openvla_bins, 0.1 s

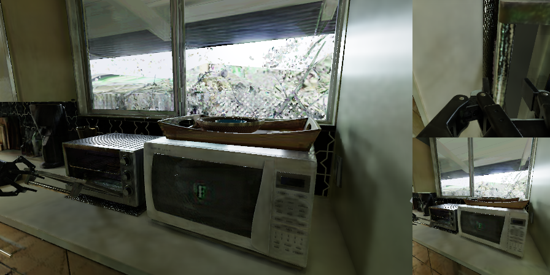R -607 165 719, 51 49 71, 25 -87 42, 43. Camera 447, 0 -98 -19

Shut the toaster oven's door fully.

132 117 135 123 128 130 125
